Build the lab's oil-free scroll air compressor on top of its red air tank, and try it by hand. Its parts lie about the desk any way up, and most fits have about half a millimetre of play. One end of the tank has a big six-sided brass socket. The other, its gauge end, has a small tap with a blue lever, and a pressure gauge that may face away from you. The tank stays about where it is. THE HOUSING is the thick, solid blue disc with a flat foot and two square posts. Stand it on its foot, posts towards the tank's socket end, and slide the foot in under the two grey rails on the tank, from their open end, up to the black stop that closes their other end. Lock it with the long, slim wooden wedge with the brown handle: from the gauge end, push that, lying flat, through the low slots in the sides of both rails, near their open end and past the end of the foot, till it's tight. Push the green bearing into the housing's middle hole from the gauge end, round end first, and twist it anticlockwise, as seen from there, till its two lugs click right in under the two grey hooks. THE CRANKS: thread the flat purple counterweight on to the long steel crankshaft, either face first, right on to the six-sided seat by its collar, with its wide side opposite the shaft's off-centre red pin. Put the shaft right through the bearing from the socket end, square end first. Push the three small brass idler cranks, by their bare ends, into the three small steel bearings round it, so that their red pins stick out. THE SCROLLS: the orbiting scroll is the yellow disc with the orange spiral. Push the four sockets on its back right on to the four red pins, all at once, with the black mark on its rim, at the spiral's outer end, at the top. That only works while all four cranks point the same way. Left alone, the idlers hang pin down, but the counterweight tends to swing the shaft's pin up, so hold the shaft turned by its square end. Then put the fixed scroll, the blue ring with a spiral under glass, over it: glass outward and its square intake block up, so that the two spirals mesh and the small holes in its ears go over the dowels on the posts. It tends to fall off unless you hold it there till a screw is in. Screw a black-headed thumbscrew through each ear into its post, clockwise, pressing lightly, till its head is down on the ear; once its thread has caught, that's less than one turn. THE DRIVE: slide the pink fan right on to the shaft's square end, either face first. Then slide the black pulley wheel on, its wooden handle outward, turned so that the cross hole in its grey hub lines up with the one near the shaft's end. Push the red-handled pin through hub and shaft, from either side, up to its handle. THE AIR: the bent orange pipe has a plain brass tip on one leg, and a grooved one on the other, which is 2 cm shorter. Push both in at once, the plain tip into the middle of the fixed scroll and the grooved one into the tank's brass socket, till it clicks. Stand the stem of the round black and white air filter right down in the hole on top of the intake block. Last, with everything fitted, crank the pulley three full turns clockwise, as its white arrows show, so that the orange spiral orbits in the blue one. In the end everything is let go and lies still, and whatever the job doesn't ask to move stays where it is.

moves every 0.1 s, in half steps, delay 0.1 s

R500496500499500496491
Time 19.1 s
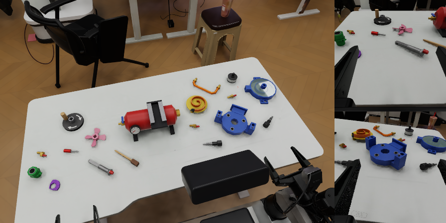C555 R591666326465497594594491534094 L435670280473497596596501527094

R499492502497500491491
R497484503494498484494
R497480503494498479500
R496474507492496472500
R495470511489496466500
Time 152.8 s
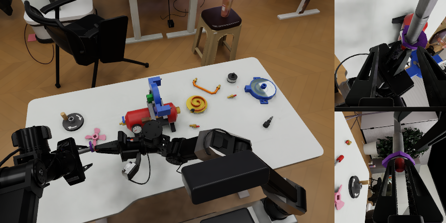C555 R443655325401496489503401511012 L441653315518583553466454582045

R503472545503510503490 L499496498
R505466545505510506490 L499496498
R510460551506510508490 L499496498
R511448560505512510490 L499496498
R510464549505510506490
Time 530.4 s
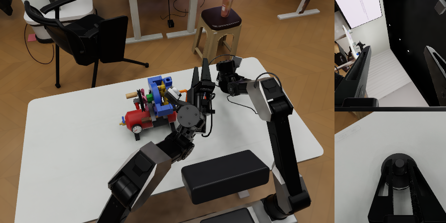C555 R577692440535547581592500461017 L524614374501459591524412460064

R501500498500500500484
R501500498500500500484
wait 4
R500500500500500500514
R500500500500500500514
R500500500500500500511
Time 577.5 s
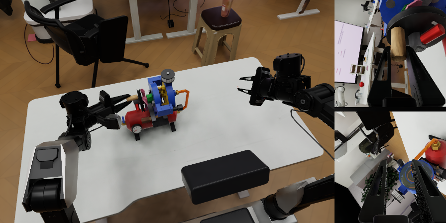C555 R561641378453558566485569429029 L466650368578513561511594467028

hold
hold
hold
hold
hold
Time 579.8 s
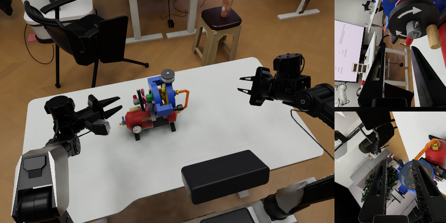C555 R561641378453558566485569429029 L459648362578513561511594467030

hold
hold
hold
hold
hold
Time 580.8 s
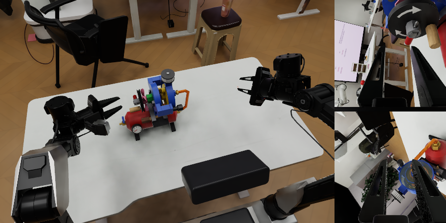C555 R561641378453558566485569429029 L458649362578513561511594467030

done
